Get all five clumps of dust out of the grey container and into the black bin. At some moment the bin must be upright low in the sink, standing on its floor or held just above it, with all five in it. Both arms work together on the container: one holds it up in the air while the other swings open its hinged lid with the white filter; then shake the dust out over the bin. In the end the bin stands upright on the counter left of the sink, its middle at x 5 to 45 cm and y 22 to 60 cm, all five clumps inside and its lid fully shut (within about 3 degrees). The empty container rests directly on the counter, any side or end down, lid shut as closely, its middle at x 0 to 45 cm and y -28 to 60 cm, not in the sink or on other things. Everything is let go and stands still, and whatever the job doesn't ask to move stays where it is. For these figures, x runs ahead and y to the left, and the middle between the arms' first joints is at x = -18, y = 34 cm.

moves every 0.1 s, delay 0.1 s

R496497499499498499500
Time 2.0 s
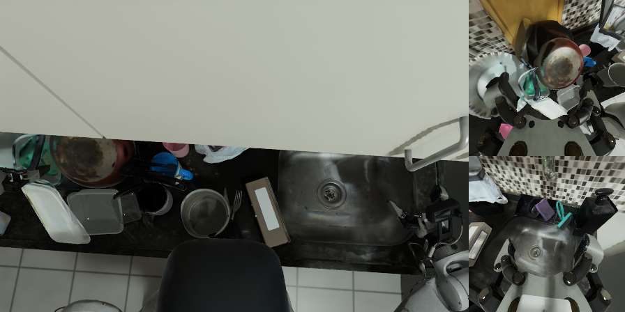C576 R612730288470526592595501531121e581750183 L388690301534556575591501458120e367707196

R492495498497496499500
R481488495493491497500e536475478
R473483493490487496500e550462473
R466480491487483493500
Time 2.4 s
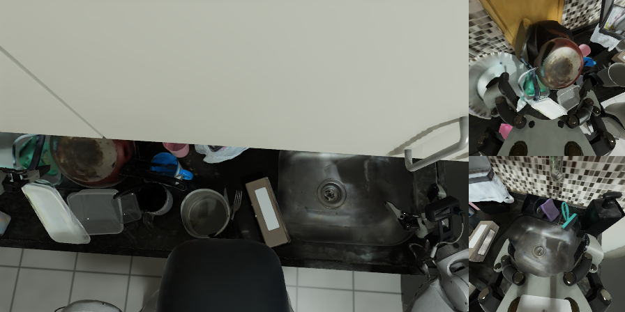C576 R607725287463531588592502538121e588745179 L388690301534556575591501458120e367707196

R463478490486481493500
R463475491486481493500e554443501
R464475491486482493500e550437507
R461479494486482492500
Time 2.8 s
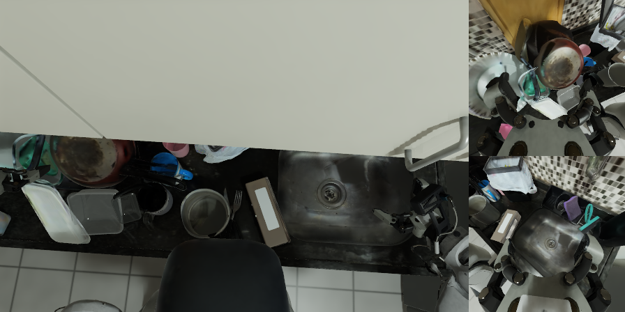C576 R592716284445548568580507560121e608726177 L388690301534556575591501458120e367707196

R459480498486483492500
R455482508487486492491e531437538
R452486516488489491491e525432544
R450494526489493491483
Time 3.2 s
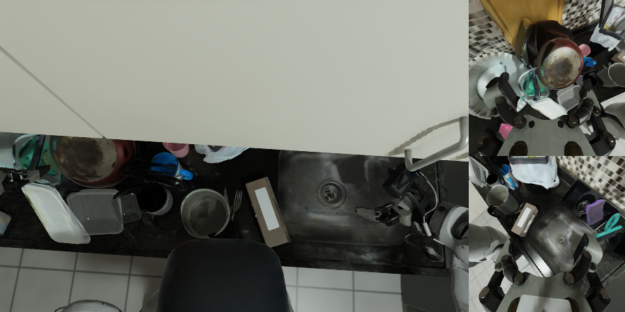C576 R575707285438563546567514573116e622703188 L388690301534556575591501458120e367707196

R451500533491497491488
R453506538493501491481
R455509541494503491487
R456510542494503491481
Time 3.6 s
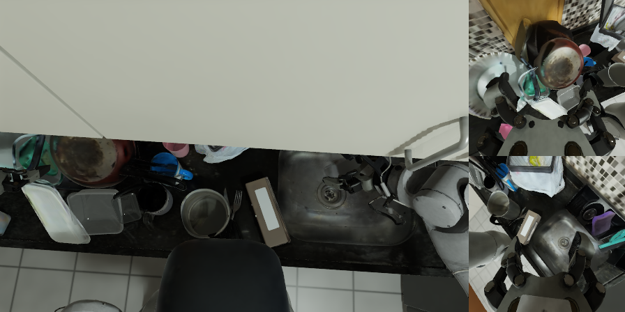C576 R557706300444574538568515571096e625678208 L388690301534556575591501458120e367707196

R455510542494503491487
R455510542495504491481
R455510542495504492487
R454509542495504492481
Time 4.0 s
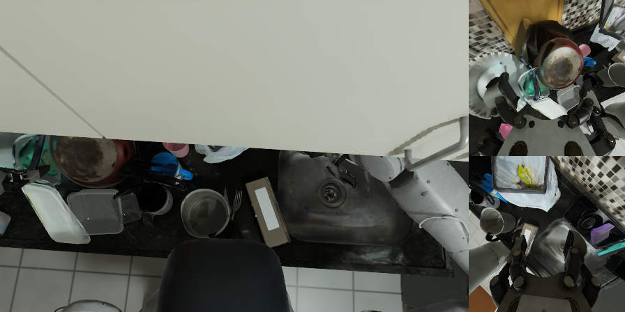C576 R541709317454582535575514565073e613660231 L388690301534556575591501458120e367707196

R454509543495504492487
R456509539496503493483
R460508536496503494489
R471506525497502495491
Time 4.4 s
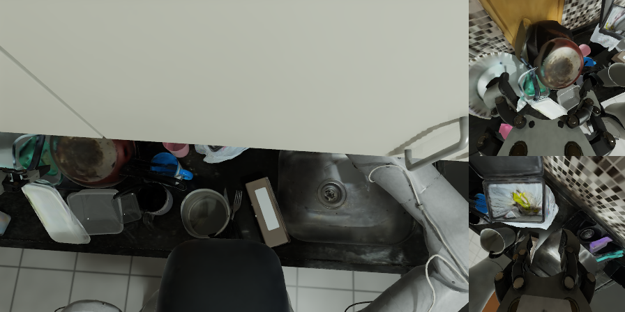C576 R525712334464588532580511559052e594653250 L388690301534556575591501458120e367707196

R480504516499501497500
R491503507
R497502502
hold
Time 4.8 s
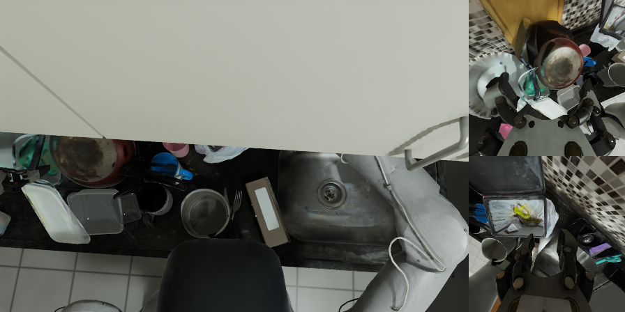C576 R519713340468589531581509558046e584653257 L388690301534556575591501458120e367707196

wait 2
R497506500
R495511500499501500500
R491522502
R488530503
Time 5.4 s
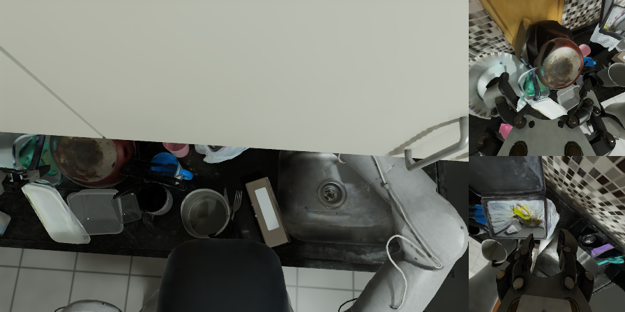C576 R517716341468590531581509557046e583654258 L388690301534556575591501458120e367707196

R489534505499500499494
R490531507499500499494
R490529509500500499495
R490529509
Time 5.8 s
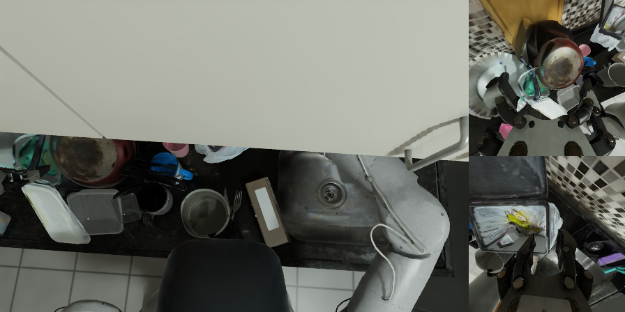C576 R513727343468590530582510557041e579659262 L388690301534556575591501458120e367707196

R492525506
R495519505
R498510503500500500460
R500504501500500500460
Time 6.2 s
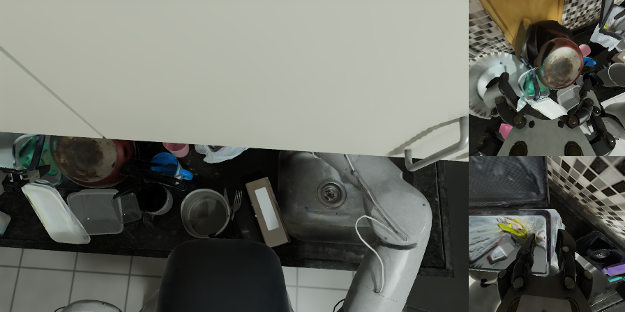C576 R510736346469590530582509557034e575663265 L388690301534556575591501458120e367707196

R500501501500500500473
R500500501500500500493
R500500500500500500493
R500500500500500500493
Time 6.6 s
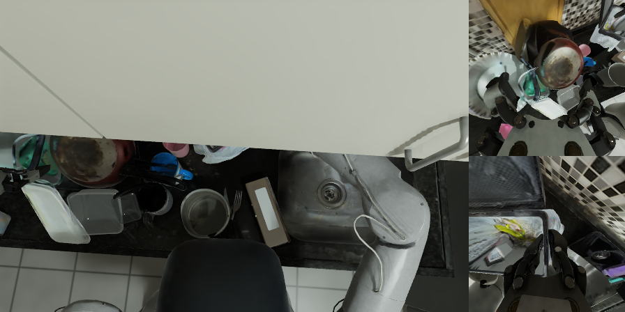C576 R510736346469590530582510557008e575663265 L388690301534556575591501458120e367707196

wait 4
R501493499
R502486497
R503466495
R504450494
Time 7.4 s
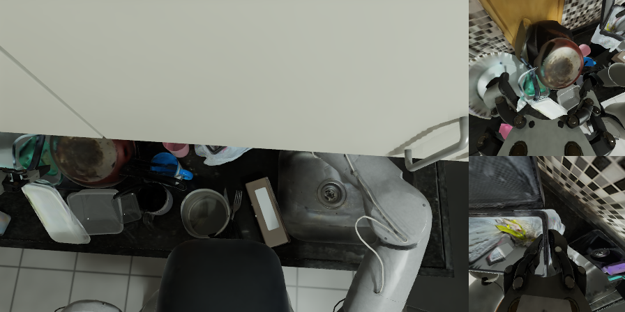C576 R511734344469591529581510557008e576661264 L388690301534556575591501458120e367707196

R513446485502505501493
R524453475502509501493
R535472466502513501493
R539485463502516501493
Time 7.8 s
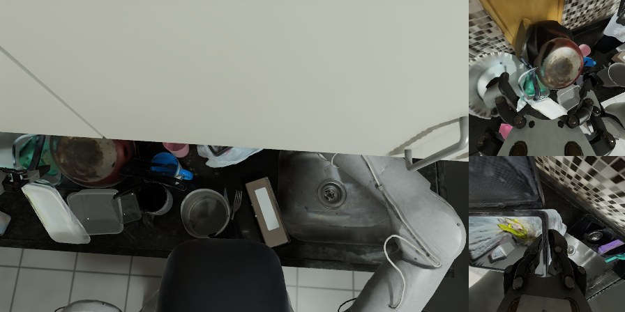C576 R517717336472591532587509549008e584653256 L388690301534556575591501458120e367707196

R541494460501516501493
R541495461501516501493
R541495462501517501493
R540495461501517501493
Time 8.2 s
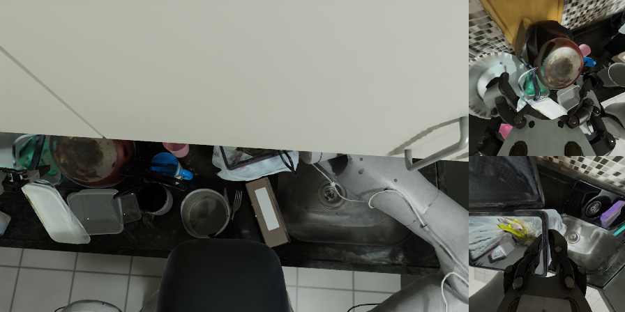C576 R533716319481590538596509527008e601651242 L388690301534556575591501458120e367707196

R539495461502517501493
R539495462502517501493
R539495462502517501493
R540495462501517501493
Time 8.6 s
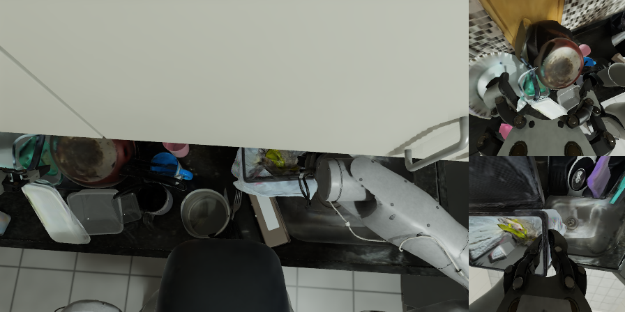C576 R548716303491590542600508502008e613654226 L388690301534556575591501458120e367707196

R540495461501516501493e509479437
R541493463503517500493
R547494465504518499493
R551497465503518499493
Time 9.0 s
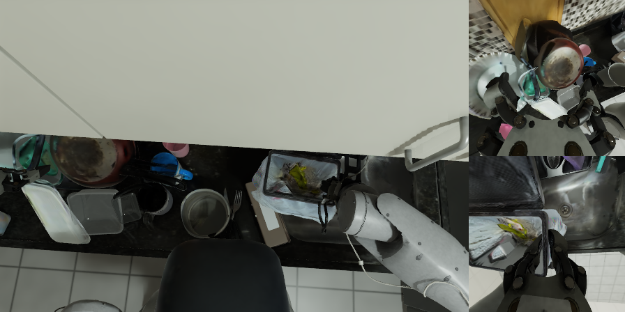C576 R562717286500591542598509480008e616650205 L388690301534556575591501458120e367707196

R555507477503512499493e497503437
R558516490503506500493e493502447
R554531500501504500493
R548541505500503500493
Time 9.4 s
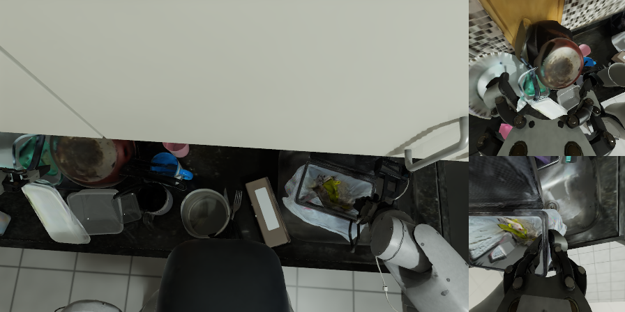C576 R583722278506590544594509468008e615651184 L388690301534556575591501458120e367707196

R530553509
R515560511
R503566510
R501567508e517532534
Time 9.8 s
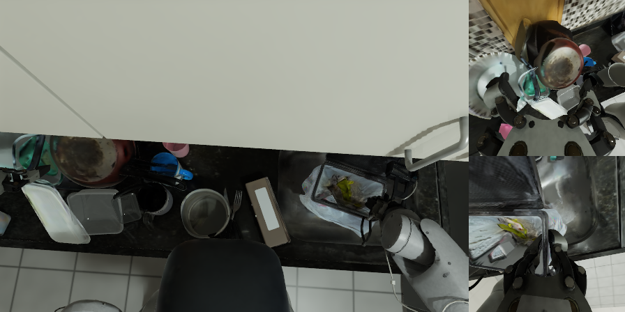C576 R594743282508589544594508467008e619656187 L388690301534556575591501458120e367707196

R499565504e514534529
R499561500
R498547499
R498535499
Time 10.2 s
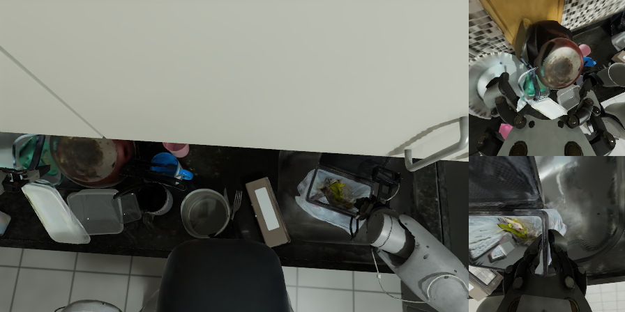C576 R595767283507590544594509467008e624669197 L388690301534556575591501458120e367707196

R498521501
R499514501
R499509501
R499507500
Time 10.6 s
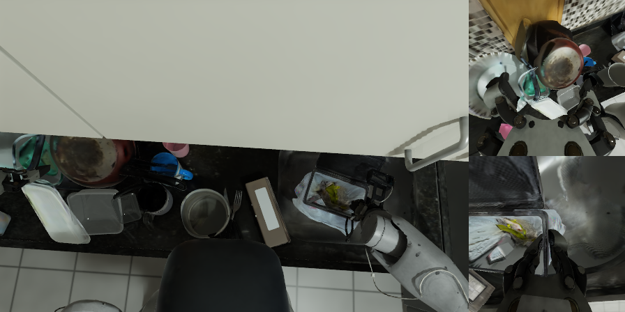C576 R595775284507590544594509467008e626677199 L388690301534556575591501458120e367707196

R499504500
R500502500
hold
hold
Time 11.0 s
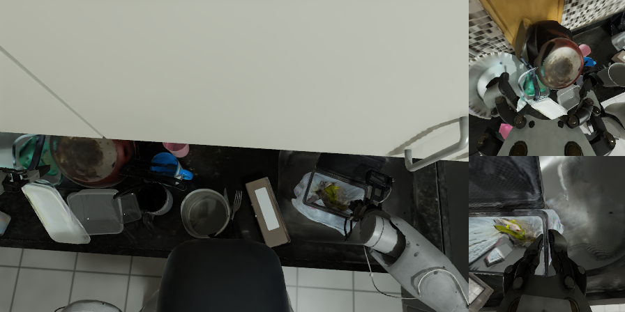C576 R594776283507590544594509467008e626678199 L388690301534556575591501458120e367707196

R500501500500500500533 L504500500499500499500
R500501500500500500533 L509499499498500498500
R500494497501500500526 L521499498495500496500
R500487495501500500508 L531498497492500495500
R500471486499500499500 L540498496490501493500
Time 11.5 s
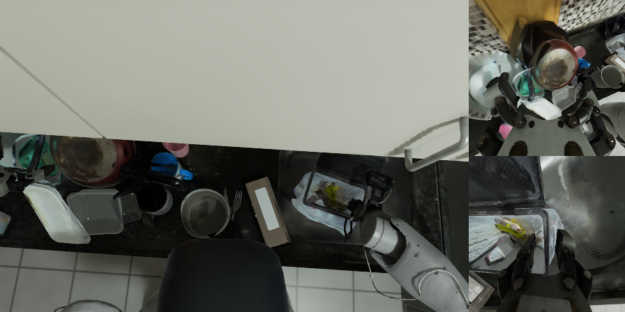C576 R594775283506590544594510466039e625675198 L393690300536558573591494459120e366706197

R499458481 L546498495489501492500
R500448477495502498500 L548498495488501492500
R501445475491504498500 L548498495488501492500
R492446481491499498500e476453484 L548498495488501491500
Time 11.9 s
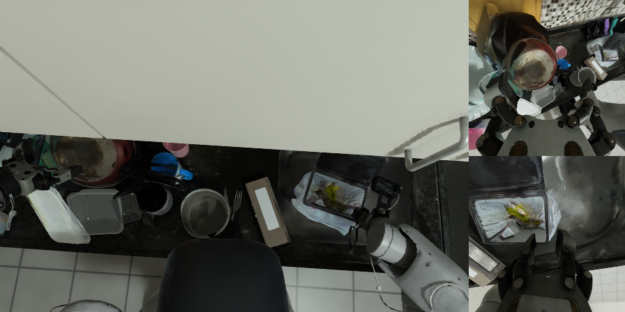C576 R592760273506593537593509463040e620658193 L410688298544564563589476462120e364698202

R484450485490494497500e476459491 L548497494488501491500
R471467493491486497512 L547497495488500492500
R462481502493480498512 L547498495489500492500
R456491503492477500516 L548501494489501492500
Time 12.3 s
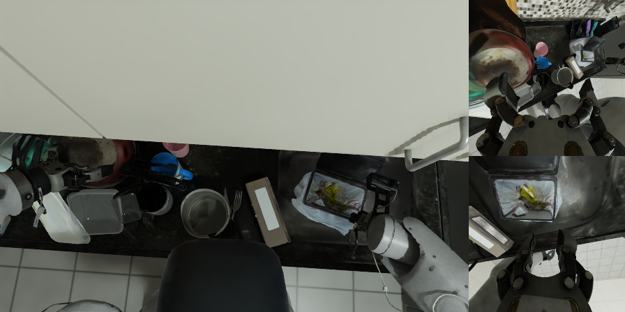C576 R583743269504597525597502474047e613645193 L429686295553568551585458469120e362688208

R456492504492477500510 L548503494488501491500
R457493504493477499514 L547506494488501491493
R457493504493477499510 L546510494488500492493
R456494504492478499514 L546514494487500492489
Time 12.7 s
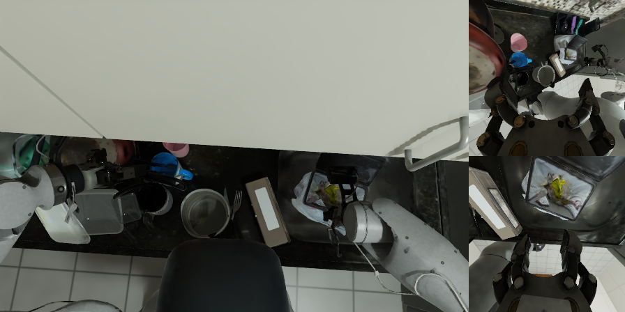C576 R565740271497599515600502507064e610641208 L448687293562567540578442477117e362678214

R455495506492478498510 L546516494487501492493
R451503511492483497515 L544518494488500492488
R448510516493488497510 L544520493488500492491
R446519521494494496514e452505564 L545522492488501492487
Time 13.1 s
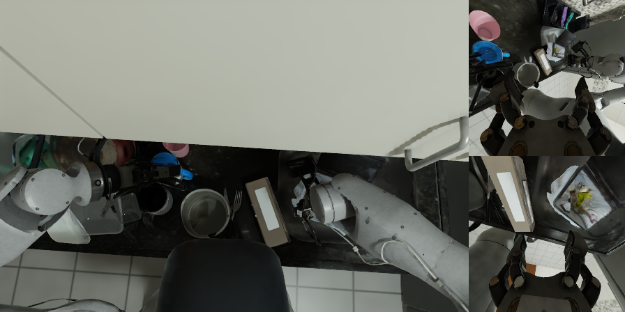C576 R547739275495600503595503531081e598636227 L467691291571564529570429489103e364668221

R447524524495498495509e448514562 L544523493487501492491
R450526521495500496511 L538521493489500493489
R455524520495501496507 L533518494490500494493
R468517514497501497506 L523513495493501496494
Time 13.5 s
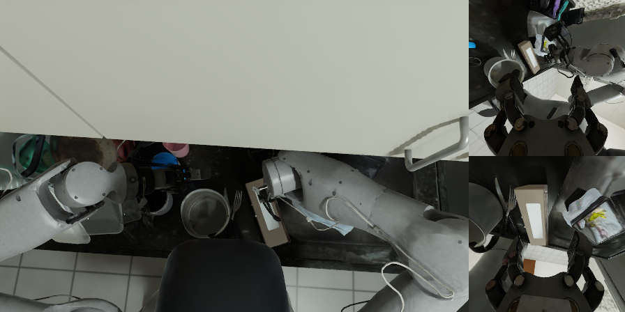C576 R528747286500600496595501533095e581640248 L483698288578560520561421501089e368661230

R479512508 L514509497496501498500
R490506503 L506504500
R496502501 L502502500
hold
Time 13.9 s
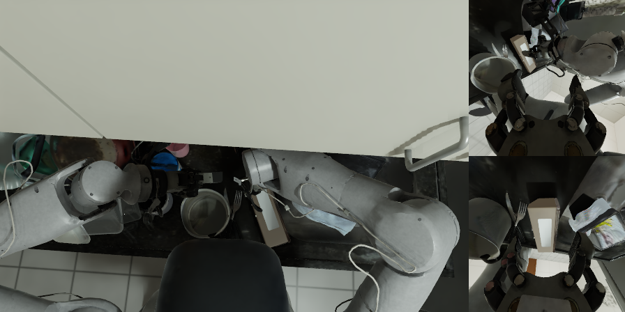C576 R521751289502600494595500532099e572644256 L488701287580558516559419504085e371659235

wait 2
R497505501499500499500
R496509503
R496520502498499500500
R497528501
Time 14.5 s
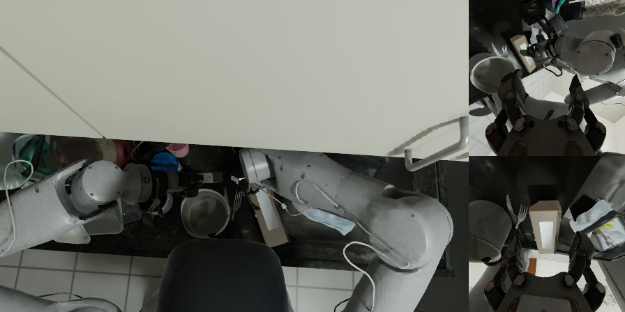C576 R519753290503600494595500532099e570645257 L488701287580558516558419504085e371659235

R500533499499500500495
R501533497499500499495
R502526497499500499495
R502520497
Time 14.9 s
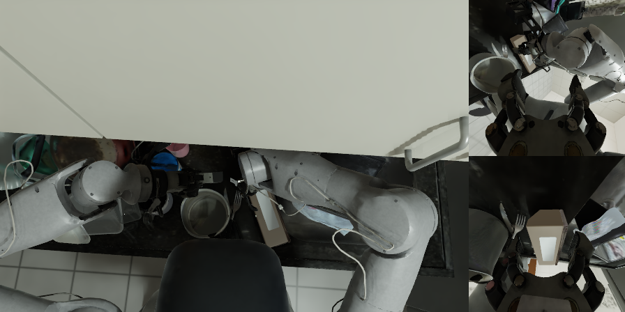C576 R519765290502600493595500533095e568652262 L488701287580558516558419504085e371659235

R502510499500500500460
R501504500500500500460
R501501501501500500460
R501501500500500500460
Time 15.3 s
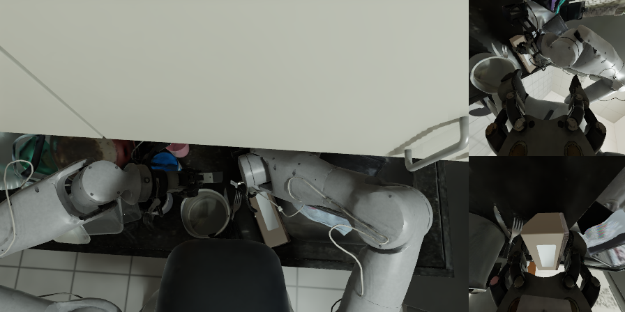C576 R519768289502600492595500532076e568654263 L488701287580558516558419504085e371659235

R501501500500500500460
R501501500500500500460
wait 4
R501494500
R501488500
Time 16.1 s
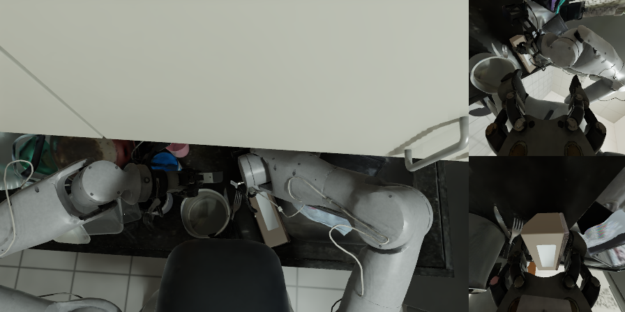C576 R519768289502600492595500532076e568653263 L488701287580558516558419504085e371659235

R500471501
R498457501
R496448510500503505490
R494445516499505509490
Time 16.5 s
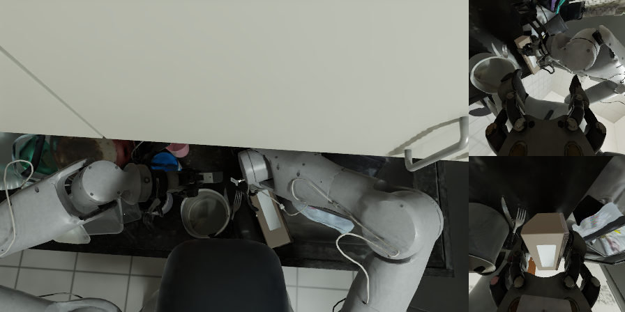C576 R519757289502600491595501532076e570648259 L488701287580558516558419504085e371659235

R493449525499508513490 L502502501
R491453528498509516490e525501492 L505504502
R492456530497510517490e524507496 L512509503
R492457529497510517490 L517513503
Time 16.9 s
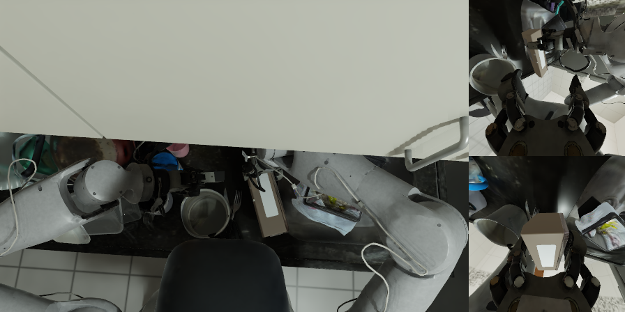C576 R516738298483598489596519522076e577645254 L490702287580558516558419504085e372658237

R493462526498509515490 L520516503
R493465523498508514490 L520516503
R495475516498506510490 L514512502
R497483511499504506490 L509508501
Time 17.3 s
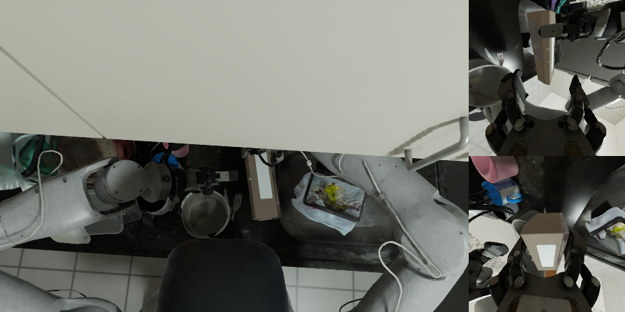C576 R514724308463592490592538510076e583647254 L497708289580558516558419504085e377656244

R498492504499501503490 L504503501
R498496501
R499498499
R499497499
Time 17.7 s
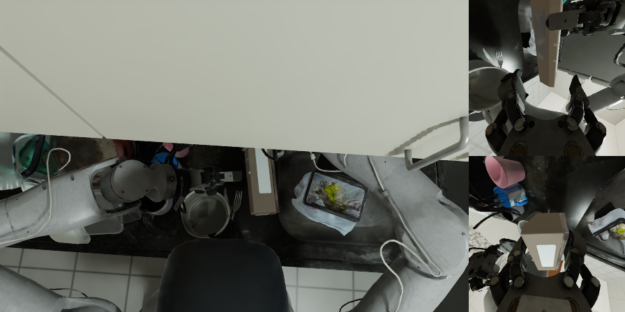C576 R514722310459591490591542508076e583648254 L499709289580558516559419504085e378655246

R499497499
R498497499
R499498500
hold
hold
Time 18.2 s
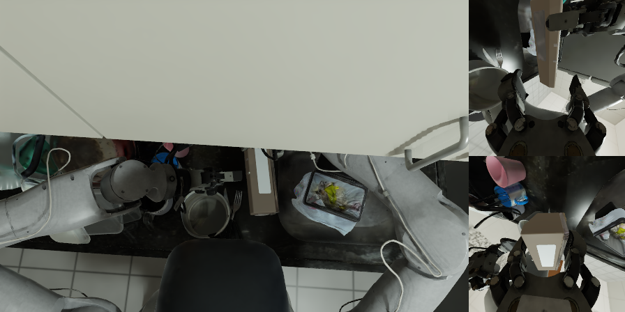C576 R513721309459591490590542508076e583648254 L499709289580558516558419504085e379655246

hold
L506504501499499500500
L512508502
L521516503
L526520505
L528523504499500501494
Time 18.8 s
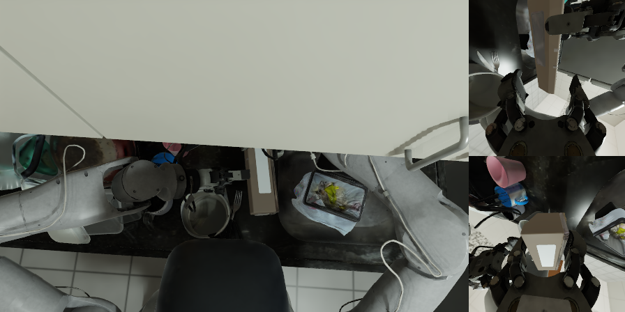C576 R513721309459590490590542508076e583648254 L505713290580558517558419505085e383655251

L528523504499500501494
L523518503500501500495
L518514502
L509508502500500500460
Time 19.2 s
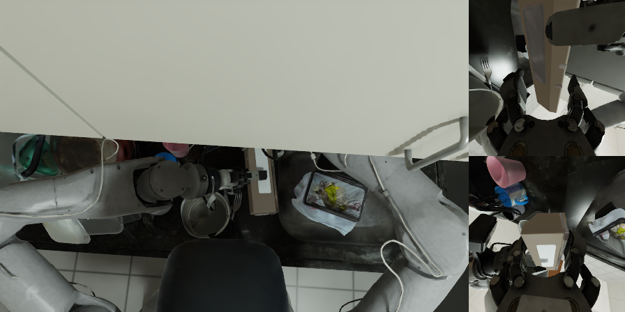C576 R513721309459590490590542508076e583648254 L515721292580558517558419505079e393655260

L503503500499500501460
L500500500500500500460
L500500500500500500460
L500500500500500500460
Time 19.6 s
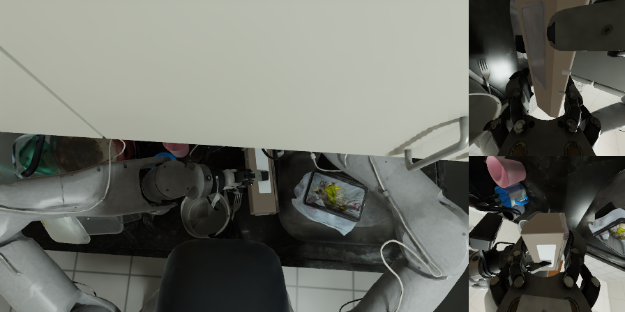C576 R513721310459591490590542508076e583648254 L516722292579559516559419506061e395656262

L500500500500500500460
hold
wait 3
R500500499500500500518
R500500499500500500518
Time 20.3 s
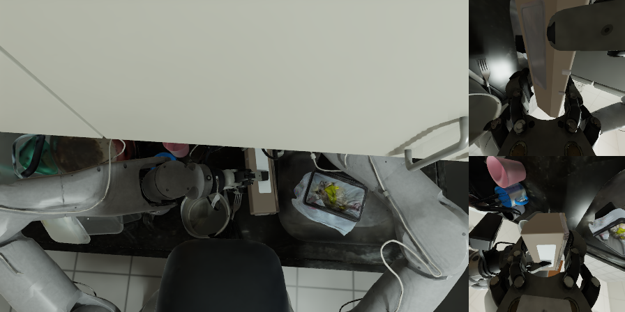C576 R513721310459590490590542508076e583648254 L516722292579559516559419506061e395656262

R500500499500500500516
hold
hold
hold
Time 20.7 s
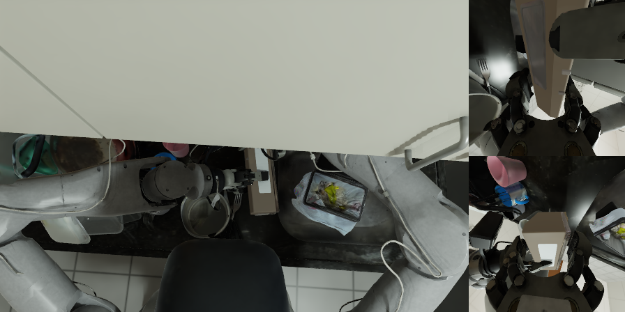C576 R513721309459590489590542508093e583648254 L516722292579559516559419506061e395656262

hold
R503494502
R506487502
R516472505502500499500
R524462507503499498500
R534474511509497492500
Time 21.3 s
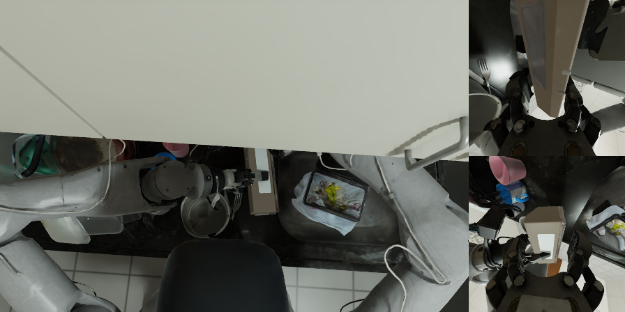C576 R517714309460591490591541509093e584645251 L516722292579559516559419506061e395656262

R540493511515494486500
R542505506517492484500
R541508505517492484500
R541509505517492484500 L502500500502501500490
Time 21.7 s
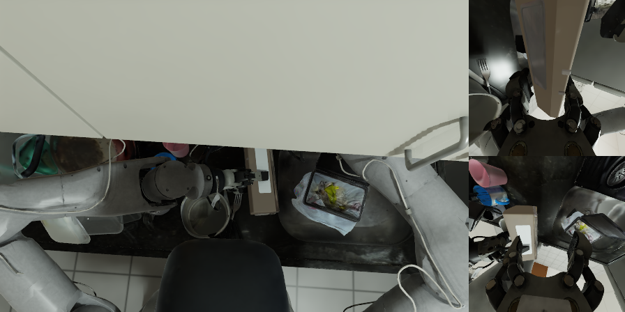C576 R534711314479598507595519524093e587639244 L516722292579559516559419506061e395656262

R541509505516492483500 L504500500504502499490
R541509504516492483500 L507501500508505499490
R540510504517492484500 L510503499512507499490
R540511503517492484500 L513504499516509498490
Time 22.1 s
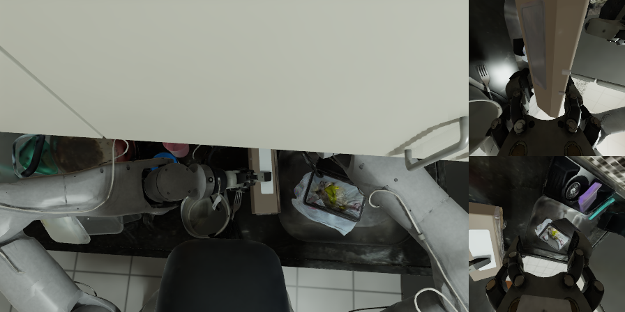C576 R551715317502596529593487536093e591635236 L519721292581555518557418495061e396656263

R541511503516492484500 L516504499519510497490
R541511501517492485500 L517505499520511497490
R541512500518492487500 L517505499520512497490
R533515488518491498500 L516505500520511497490
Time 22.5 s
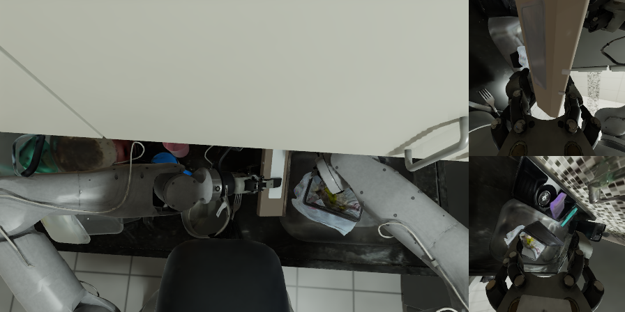C576 R568719319518582554581456539093e598635226 L526721291587545519549421463061e401657267

R526517479519491508500 L517505501520511497490
R516517471517492518500 L517505500520511497490
R508516468514491523500 L517505501520511497490
R504513469514491525500e528544430 L517505500521511497490
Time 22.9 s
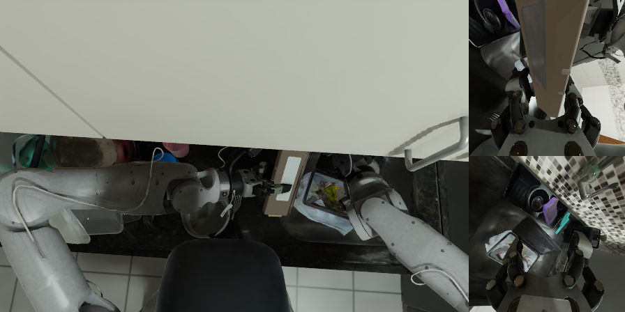C576 R577725312502566576580454538093e614646207 L533722291593534515535434434061e407659270

R505511470515492526500e507518443 L517505501521511497490
R508511468516491526500e497502458 L518506500520511497490
R513513465516491526500e496499473 L518506501520511497490
R517516465515493525500 L519506501520511497490
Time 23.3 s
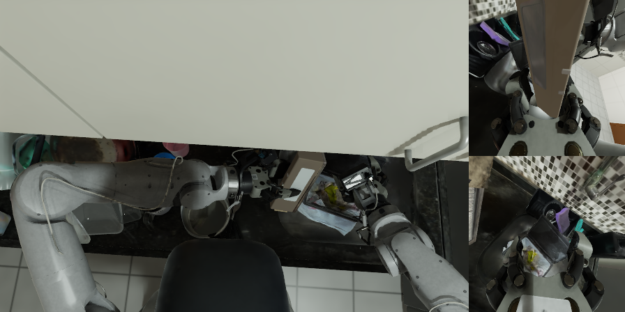C576 R575728302470541586586473543093e619655188 L540723290597524508518456412061e415662274

R517519468513494523500 L520506502520511497490
R513519470512492522500 L522507501520511497490
R511520471512491522500 L523508501520510497490
R508524479512486516500 L524510501519510497490
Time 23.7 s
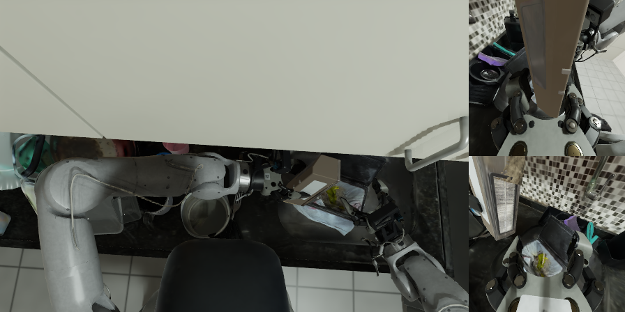C576 R579731289450507586586491550093e621663188 L549725289598518498501484401061e425666277

R503529486511480510500 L525511502519510497490e537507504
R500529500509476500492 L525511502519510497490e539506502
R497528509508475493492 L526512501519511497490
R498521515509477491491 L522510502516509497490
